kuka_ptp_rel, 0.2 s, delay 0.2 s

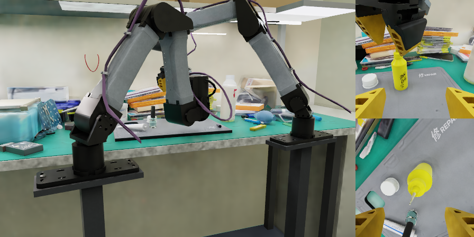R joints 36 123 115 -71 9 88, 386 -58 135, 24 -1 -97, -77 -61 -18, 60. L joints -71 126 45 83 -52 1, 270 -69 107, 95 -32 2, -32 -95 0, 61. Camera -582 382 238, 89 -42 -19, -43 -90 -1

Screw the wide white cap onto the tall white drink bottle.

R: PTP_REL {A1 2.51, A2 2.95, A3 1.48, A4 1.20, A5 3.89, A6 -4.82}
R: GRIP(61.5)
L: GRIP(60.0)
